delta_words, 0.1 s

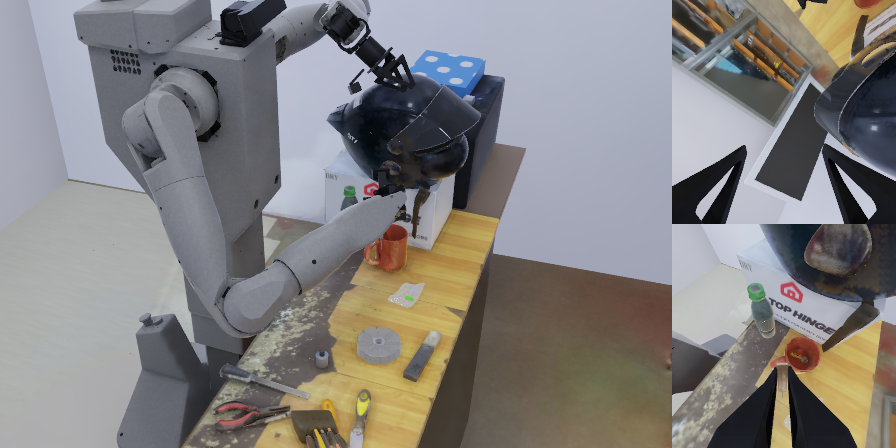R 113 1102 1657, -9 66 75, 99 -2 13, 13. L 168 773 1718, 74 62 -26, -11 49 87, 89. Camera 1308, 0 56 83, 100 0 0

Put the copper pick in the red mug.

R right 15 up 6 away 27 tipaway 5 cw 5 tipleft 1 close 13 L right 0 close 1
